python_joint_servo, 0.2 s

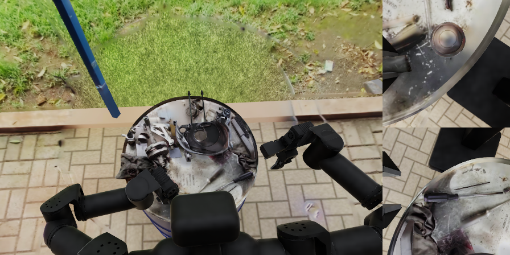R joints -31 -78 38 -119 -6 16 83, 356 -302 149, -10 29 -95, 95 32 0, 38. L joints -51 51 -84 -134 -34 26 -88, 272 109 49, -4 -2 -100, -56 83 0, 20. Camera -31 24 1245, 46 -2 -89, -8 -100 -2
right.servo_j([-0.544, -1.362, 0.662, -2.077, -0.106, 0.277, 1.451])
right.gripper.move(0.038)
left.servo_j([-0.885, 0.886, -1.465, -2.339, -0.586, 0.451, -1.528])
left.gripper.move(0.020)

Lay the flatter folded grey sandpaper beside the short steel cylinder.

left.servo_j([-0.899, 0.996, -1.417, -2.337, -0.520, 0.378, -1.486])
left.gripper.move(0.015)
